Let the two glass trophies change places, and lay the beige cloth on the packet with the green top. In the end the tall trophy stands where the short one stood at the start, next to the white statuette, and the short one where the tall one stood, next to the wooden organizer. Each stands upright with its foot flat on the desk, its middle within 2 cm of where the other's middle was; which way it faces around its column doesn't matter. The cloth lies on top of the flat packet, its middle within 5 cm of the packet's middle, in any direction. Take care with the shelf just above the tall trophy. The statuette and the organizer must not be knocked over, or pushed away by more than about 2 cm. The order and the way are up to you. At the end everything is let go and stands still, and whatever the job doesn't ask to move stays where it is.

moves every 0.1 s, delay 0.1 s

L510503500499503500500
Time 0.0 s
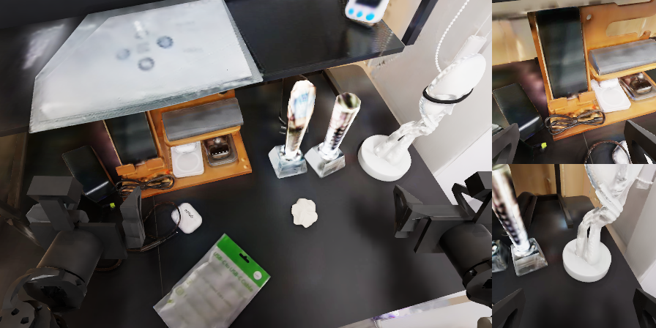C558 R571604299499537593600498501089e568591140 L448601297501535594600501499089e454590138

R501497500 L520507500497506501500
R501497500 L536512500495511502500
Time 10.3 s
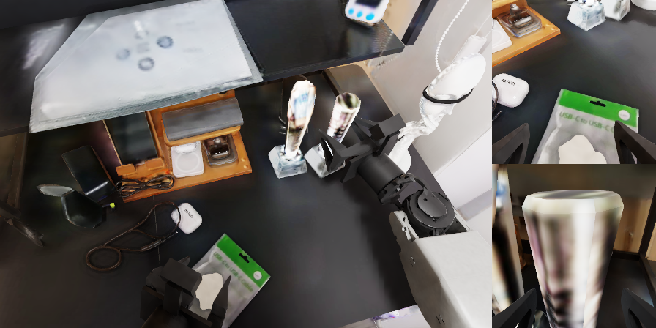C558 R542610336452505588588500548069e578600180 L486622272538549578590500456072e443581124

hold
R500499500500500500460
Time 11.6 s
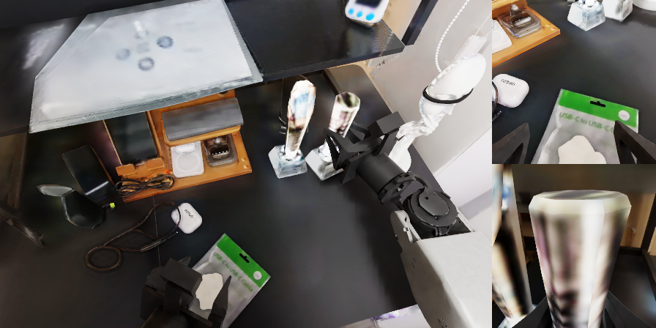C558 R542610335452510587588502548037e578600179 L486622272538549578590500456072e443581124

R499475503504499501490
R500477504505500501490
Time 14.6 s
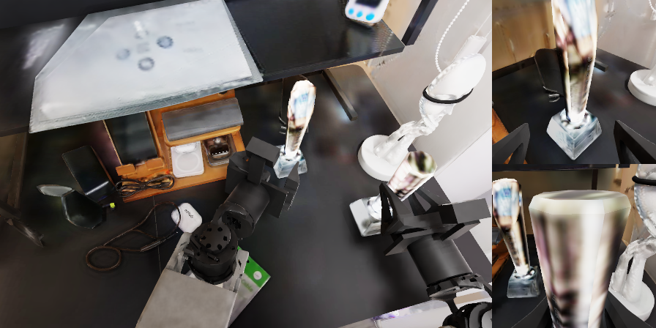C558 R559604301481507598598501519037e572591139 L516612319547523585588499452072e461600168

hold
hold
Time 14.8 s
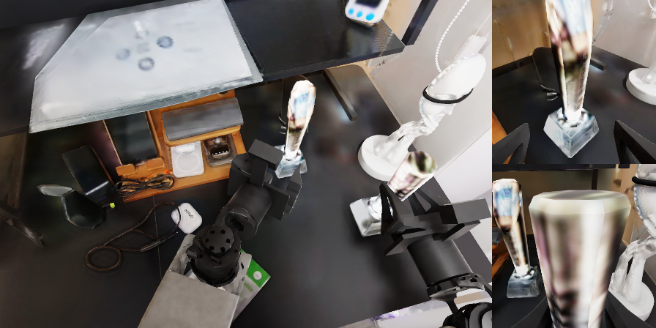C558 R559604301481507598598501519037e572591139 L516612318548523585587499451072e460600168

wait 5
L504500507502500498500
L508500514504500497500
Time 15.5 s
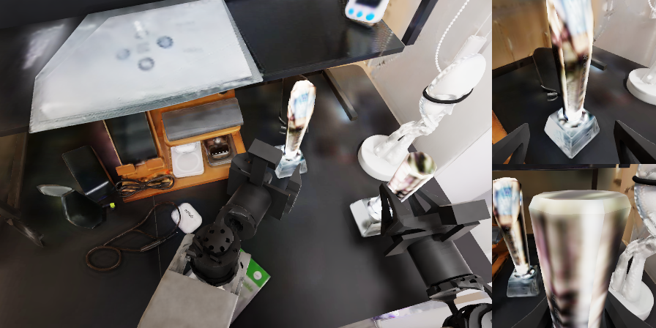C558 R559604301481507598598501519037e572591139 L516612319548522585587499451072e460600169

L513500523506500497500
L516498528507500496500e505503529
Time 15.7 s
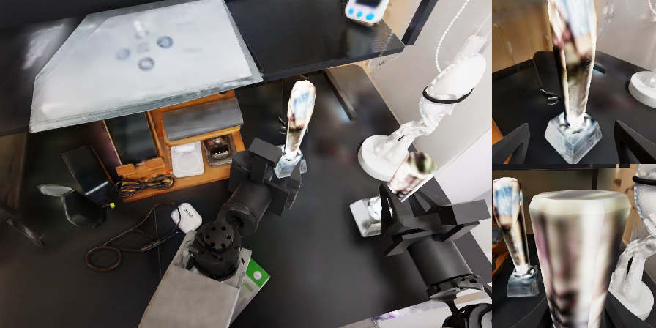C558 R559604301481507598598501519037e572591139 L518613323548518586587500451072e461600172

L517497530507500496500e504502532
L518497528506501497500
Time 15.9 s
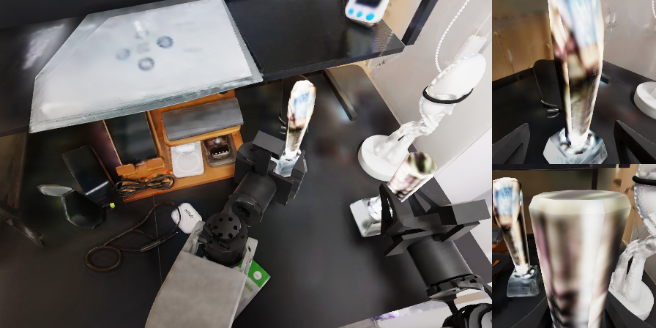C558 R559604301481507598598501519037e572591139 L521612329549512587587499451072e462601178

L513498524505500497500
L512498520504500497500
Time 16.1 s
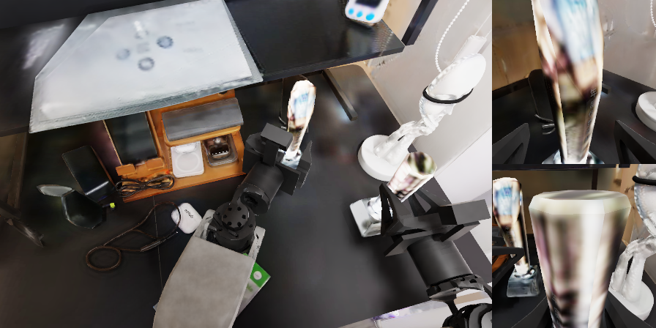C558 R559604301481507598598501519037e572591139 L524612333549509587587500451072e464601182

L509498511503500498500e499500514
L504499504e495500507
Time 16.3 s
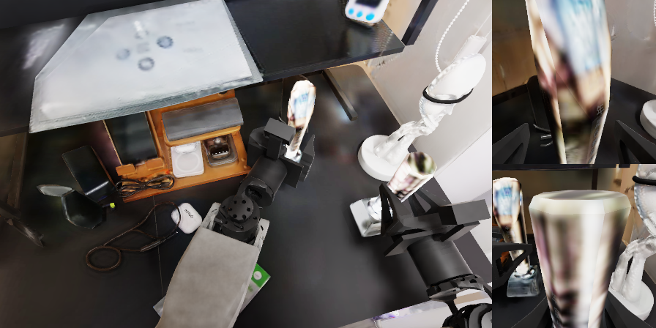C558 R559604301481507598598501519037e572591139 L525612337548506587587499452072e464601186

hold
hold
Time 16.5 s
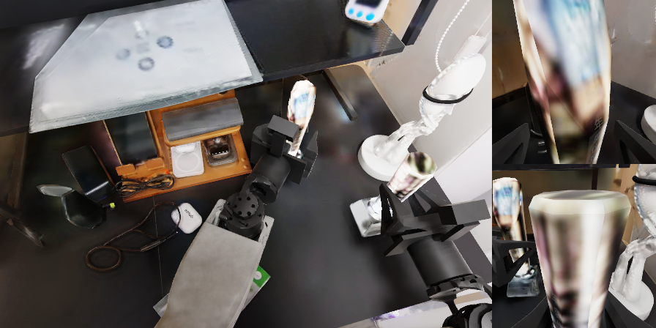C558 R559604301481507598598501519037e572591139 L526612337549505587587499451072e464601187

hold
hold
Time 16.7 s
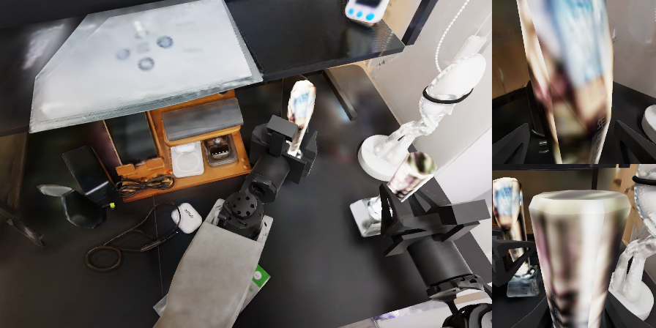C558 R559604301481507598598501519037e572591139 L526612337549505587587499451072e464601187

hold
L500501499500500500460
L501501499500500500460
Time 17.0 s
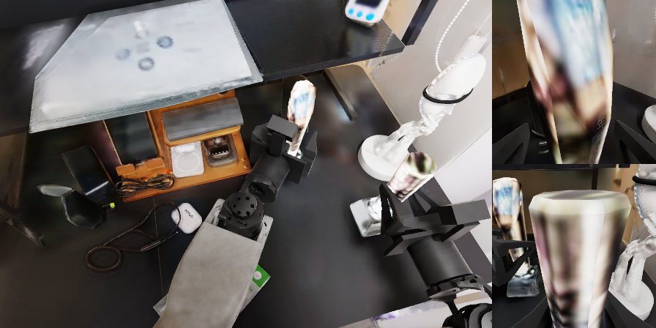C558 R559604301481507598598501519037e572591139 L526612337549505587587499451059e464601187

L500501499499500500460
L500500500500500500463
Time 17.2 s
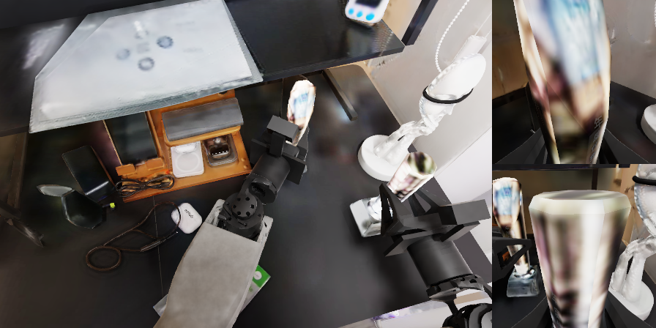C558 R559604301481507598598501519037e572591139 L526612337549505587587499451035e464601187

L500500500500500500466
L500500500500500500466
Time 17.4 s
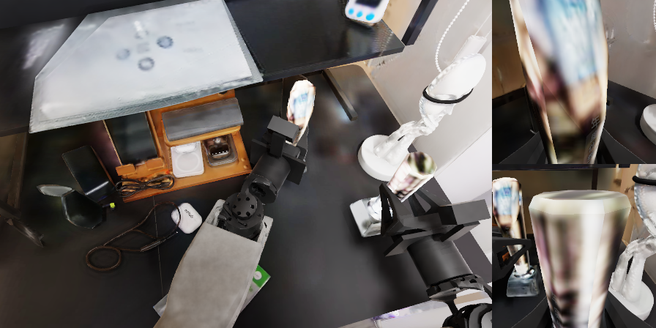C558 R559604301481507598598501519037e572591139 L526612337549505587587499451035e464601187

L500500500500500500466
L500497500
L500494500
L500490500
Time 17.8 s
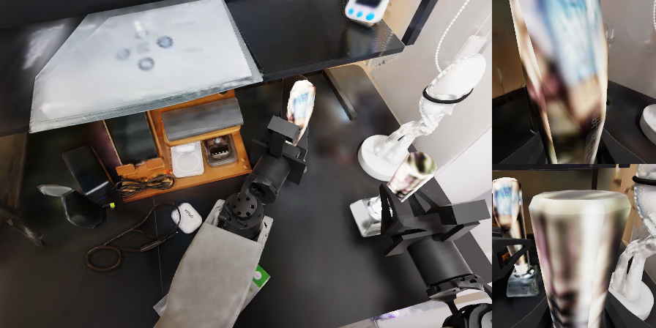C558 R559604301481507598598501519037e572591139 L526612336549506587587499451035e464601186

L500487501
L500489501e492500504
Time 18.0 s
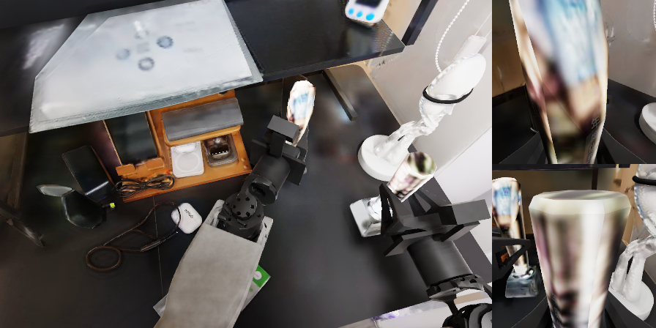C558 R559604301481507598598501519037e572591139 L526612336549507587587499451035e463601186

L501492501e492500504
L499492503
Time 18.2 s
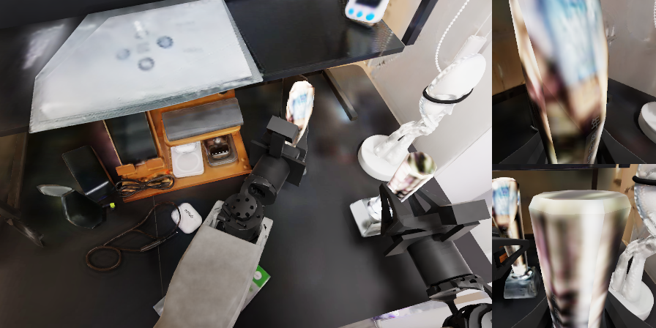C558 R559604301481507598598501519037e572591139 L526612335549507587587499451035e462601186

L500492504
L500492503
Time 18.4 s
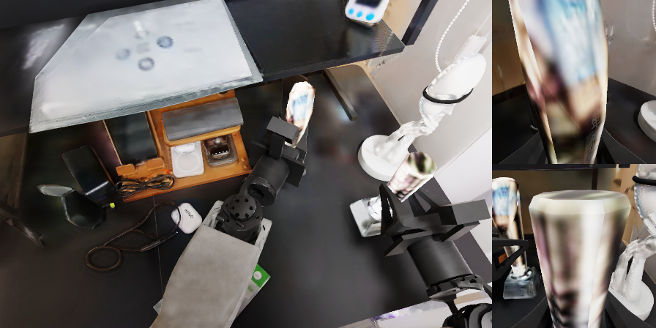C558 R559604301481507598598501519037e572591139 L526612335549507587587499450035e461601186

L500492503
L500493503
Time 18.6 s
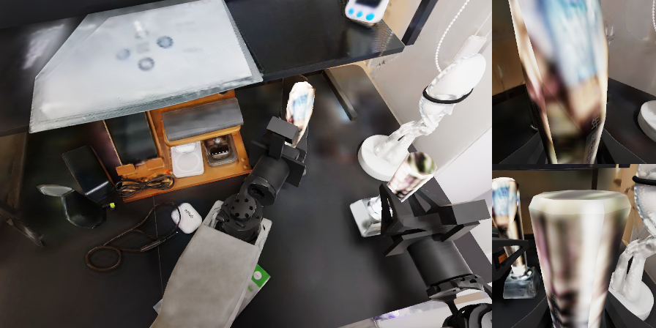C558 R559604301481507598598501519037e572591139 L526612335549508587587499450035e461601186

L500493503
L500494502
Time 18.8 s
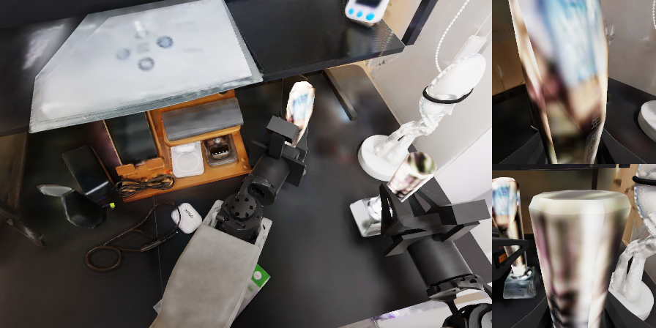C558 R559604301481507598598501519037e572591139 L526612335549508587587499450035e461601186

L500494502
L501495502
L508494496501501499490
L516493490501502499490
L527493488501505499490
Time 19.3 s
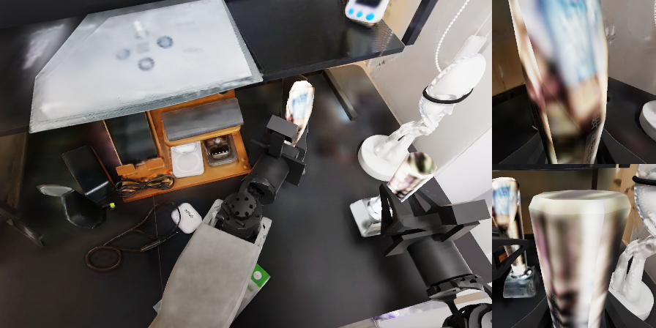C558 R559604301481507598598501519037e572591139 L526612335549508587587500451035e461601186

L538494486500508499490
L541495495500509499490e502499514
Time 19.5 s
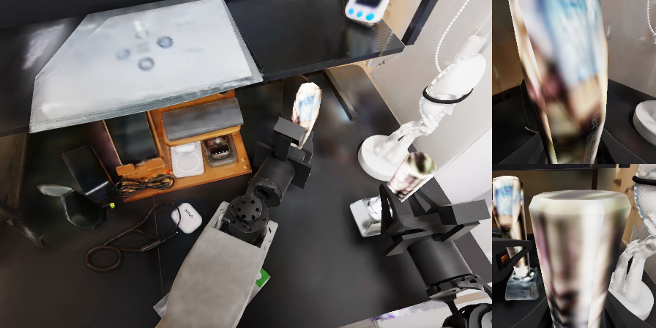C558 R559604301481507598598501519037e572591139 L533612332553508584585500447035e462601186

L536495506501508499490e503499524
L525495516502505499490
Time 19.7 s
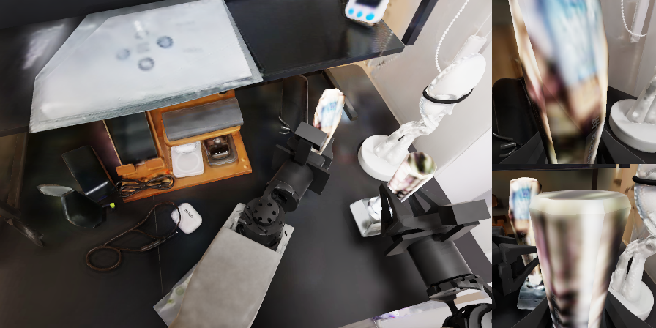C558 R559604301481507598598501519037e572591139 L542612331559508580580499441035e463601189

L517496520
L511499514
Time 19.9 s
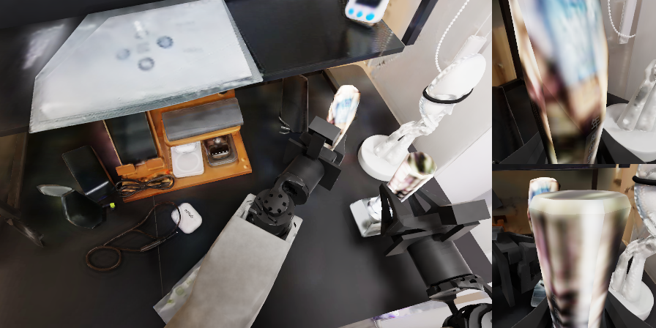C558 R559604301481507598598501519037e572591139 L544612335559508580580500440035e464600194

L510502505
L506506500e494500506
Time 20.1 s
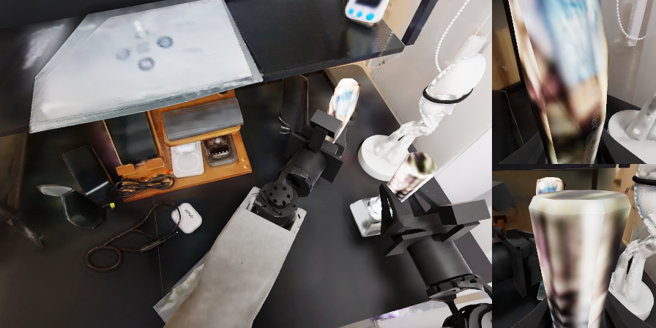C558 R559604301481507598598501519037e572591139 L545612337559507581581500441035e465600196

L504509499e491500506
L503508498
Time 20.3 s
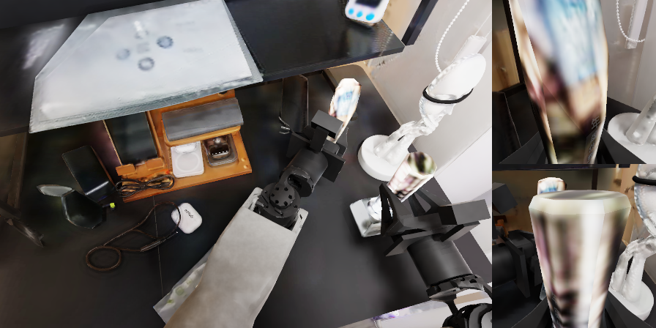C558 R559604301481507598598501519037e572591139 L546612337559505581581500441035e464600197

L501508498
L500508497
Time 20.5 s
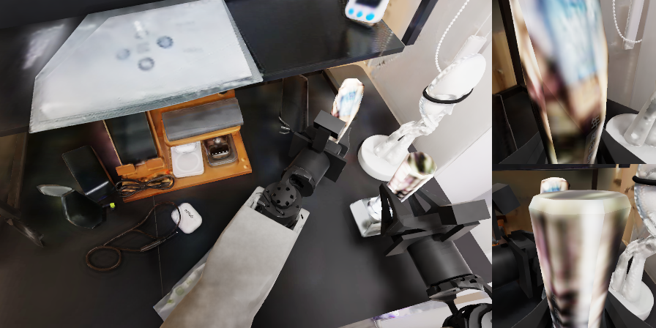C558 R559604301481507598598501519037e572591139 L547612337559505580580500440035e463600198

L500508497
L501508497
L500508497
L500507497
L500506498
L500506498
L500505498
L500504499
L499503499
hold
L500501500499500501529
L500500500499500501529
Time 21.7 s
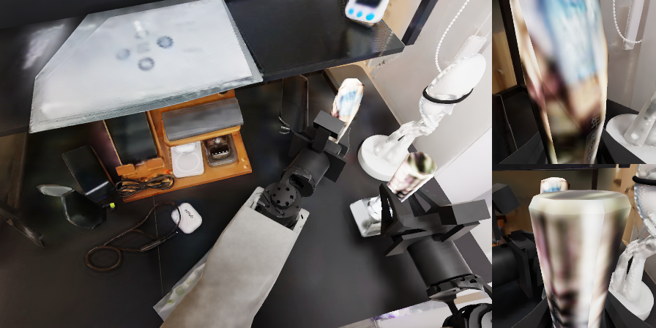C558 R559604301481507598598501519037e572591139 L547612338559505580580500441036e463600198

L500500500500500500527
L500499500500500500507
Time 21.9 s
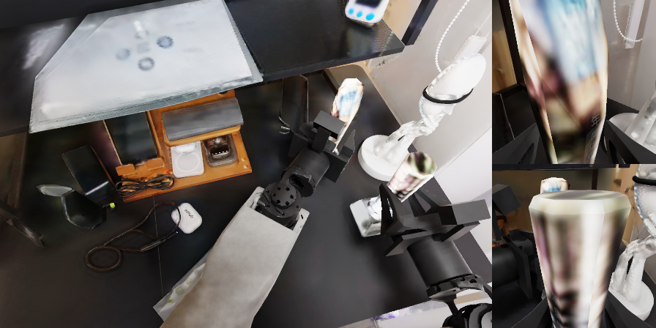C558 R559604301481507598598501519037e572591139 L547612338559505580580500441062e463600198

L495500492
L489499485
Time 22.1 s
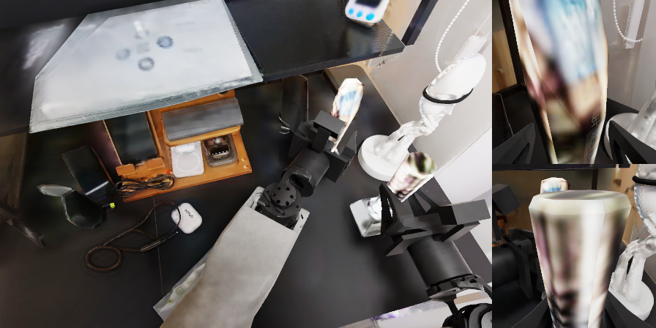C558 R559604301481507598598501519037e572591139 L547611337559505580580499441063e463600197

L479500472
L470505462
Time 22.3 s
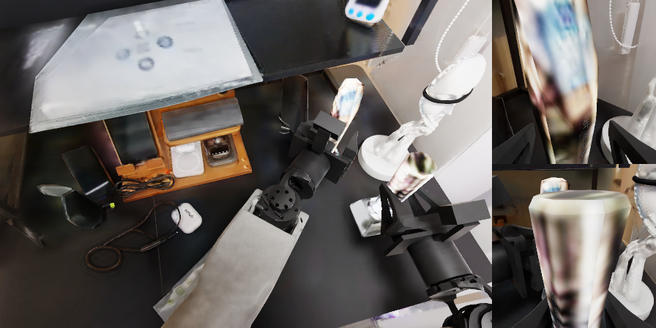C558 R559604301481507598598501519037e572591139 L544609333560503580580499440063e460601193

R492500504 L461508459499498501500
R484500507 L457507460498497501500
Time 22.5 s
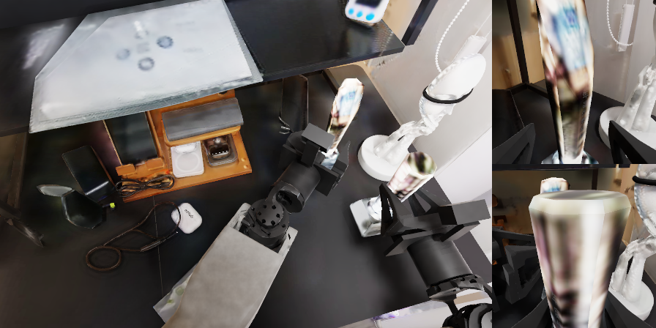C558 R559604301481507598598500519037e571591139 L537610325559504581581499441063e455601185

R471500515 L450503465498495501500
R460500520 L444499469498493502500
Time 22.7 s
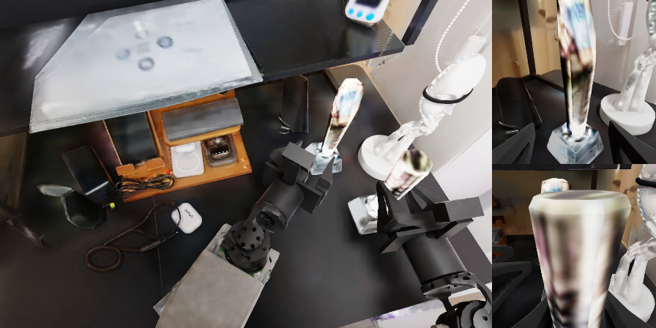C558 R555604303482507598598500518037e569592141 L528610318557505582582499443063e449600176

R453500523500501500490 L440499472498491502500
R452499525 L441500471498491501500
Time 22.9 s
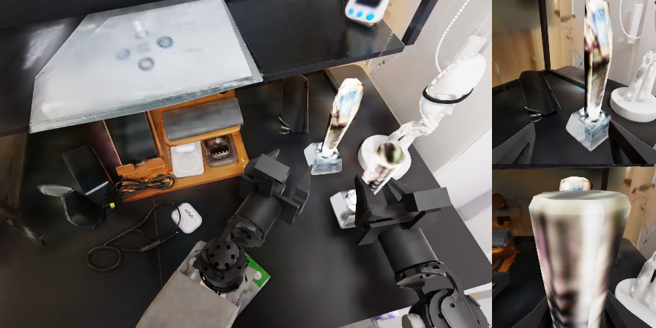C558 R545604307481507598598500519037e564594145 L516609314551506586586499449063e443599168

R453499527500502501490e482510530 L442501470498491501500
R453500528e487510533 L443501470497491502500
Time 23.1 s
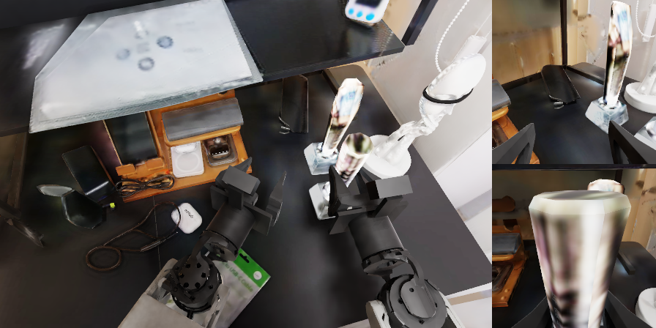C558 R535604311483507598599501517037e560595150 L504608309545507589589499454063e438597160

R463499530 L447501473497492502500
R475499532500501499490 L453499476498493501500
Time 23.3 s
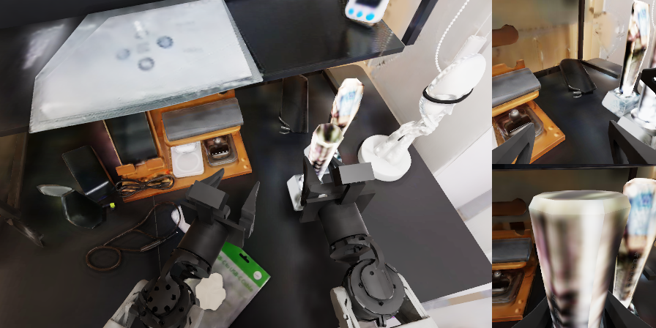C558 R525604316481507598598501519037e558597156 L493608304540509591592499460063e434594153

R488499535 L467501481499495501500
R494498537e508508540 L476501486499497501500
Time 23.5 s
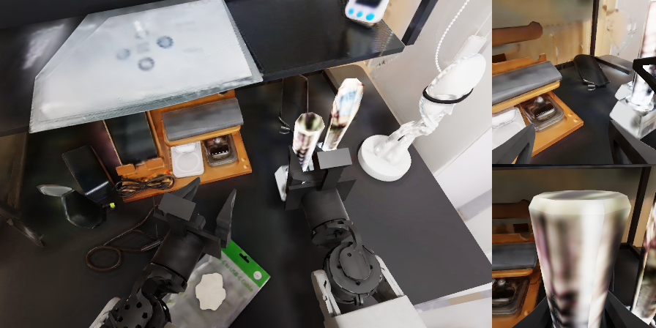C558 R523604322484507598599501516037e555598162 L485608301535510593593500464063e431591148

R498499536e517508541 L489501492
R502500536 L496500497
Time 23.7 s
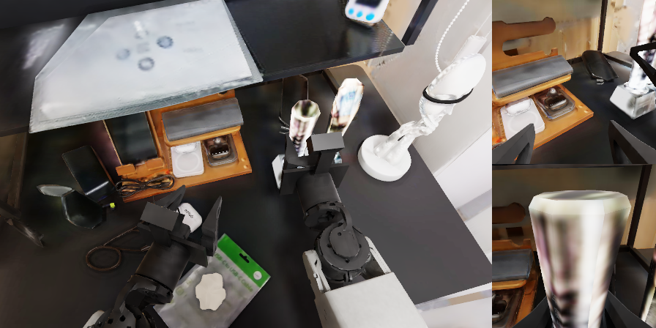C558 R522604329484507598599502516037e557600169 L482609298534512593594500465063e430590145

R505509525
R503517514
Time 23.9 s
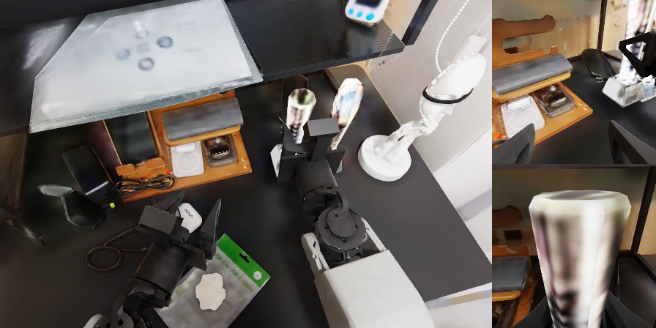C558 R523605335483507598599500517037e559600175 L482609298534512593594500465063e429590145

R499519504e510501507
R498519501e512501505
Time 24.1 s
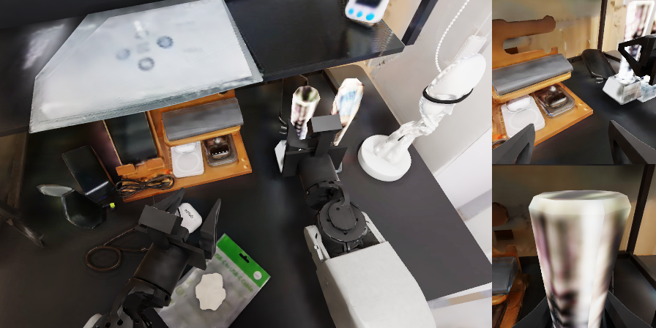C558 R525609336485507599599501515037e560601176 L482609298534512593594500465063e429590145

R497513501
R501511502
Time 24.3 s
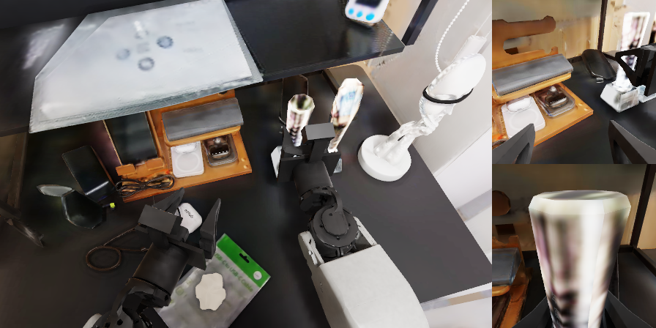C558 R522610335483506598599501517037e561601177 L482609298534512593594500465063e429590145

R502510502
R501509501
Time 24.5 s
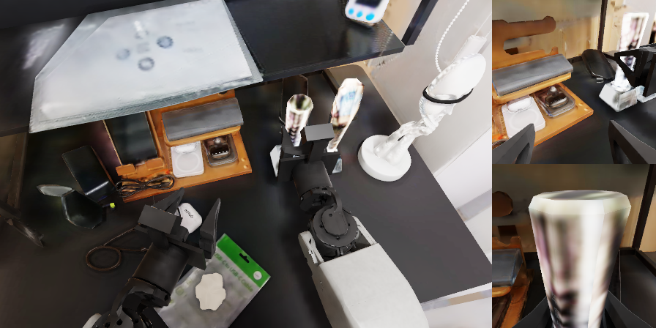C558 R522610335483505598599501517037e562601177 L482609298534512593594500465063e429590145

R501509500
R501509500
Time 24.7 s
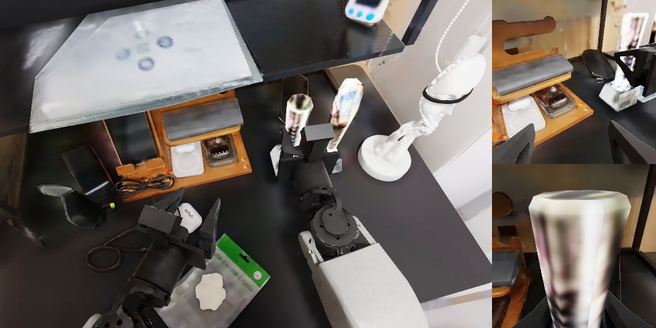C558 R522610336483505598598500517037e562601178 L482609298534512593594500465063e429590145

R501509500
R501508500
R501508499
R501506499
R501505499
R501503499
R501503499
R501503499
R501502500
hold
R500501500500501500524
R501500500500501500524
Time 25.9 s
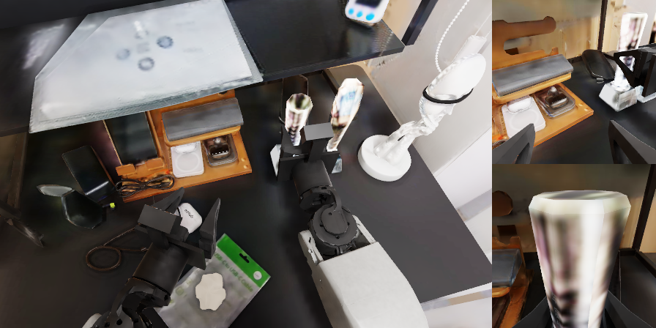C558 R522610336483505598599500517037e562601178 L482609298534512593594500465063e429590145

R500500500500500500522
R498499499500499500506
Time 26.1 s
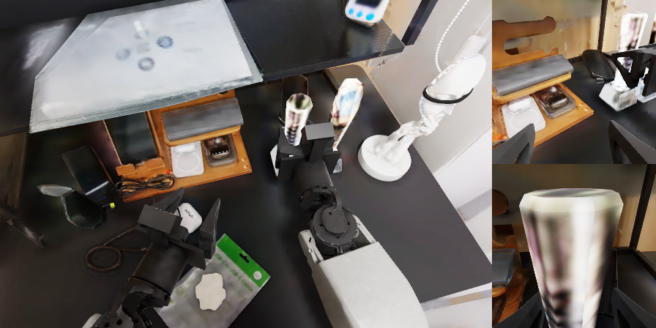C558 R524610336484505599599500516058e561601178 L482609298534512593594500465063e429590145

R499499492
R500499486
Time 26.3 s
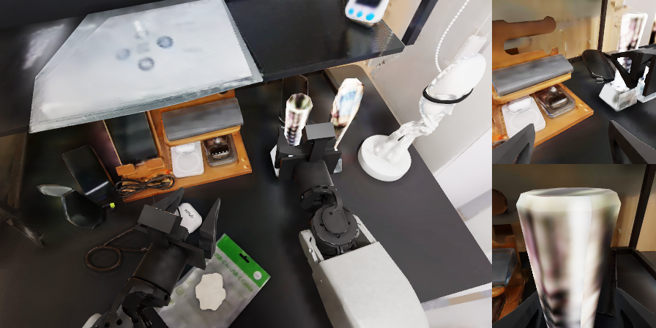C558 R524611336484506599599500516059e562601177 L482609298534512593594500465063e429590145

R503500473
R505500464e516496467
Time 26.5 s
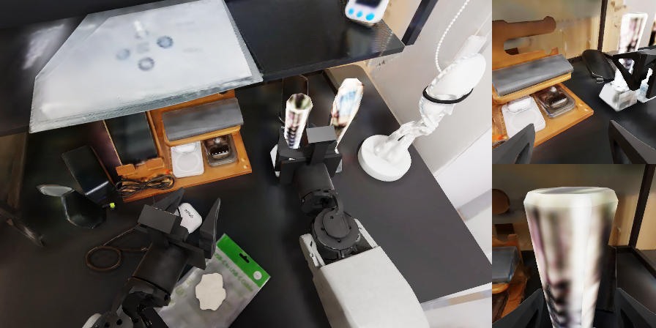C558 R524610333484506599599500516059e562601175 L482609298534512593594500465063e429590145

R506501460e517495463
R506502460
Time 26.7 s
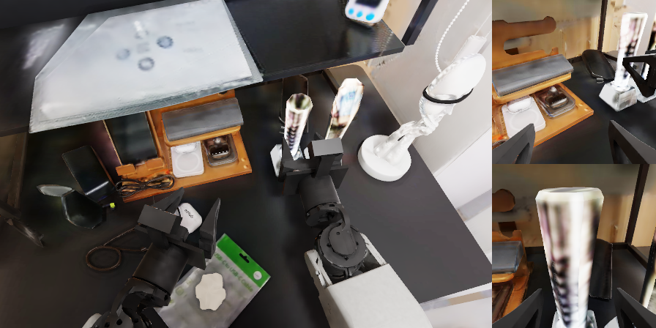C558 R525610325484506599599500516059e565600167 L482609298534512593594500465063e429590145

R504501469
R503499477
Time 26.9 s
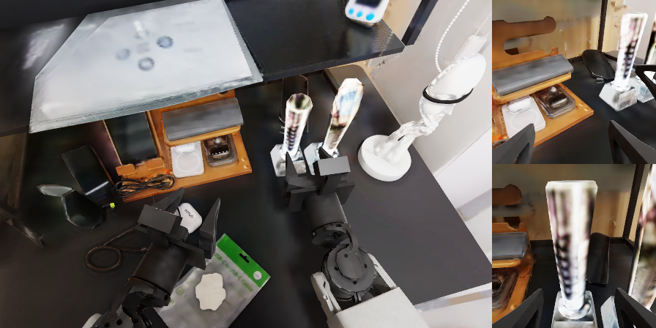C558 R527611318484506599599500516059e567598161 L482609298534512593594500465063e429590145

R501499488
R500496496
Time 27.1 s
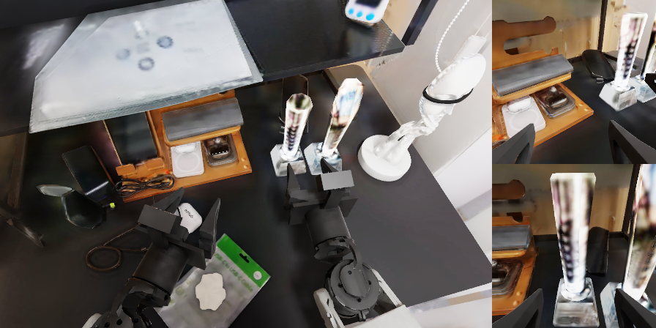C558 R527612315484507598599501516059e568598158 L482609298534512593594500465063e429590145

R499497500
R499497500
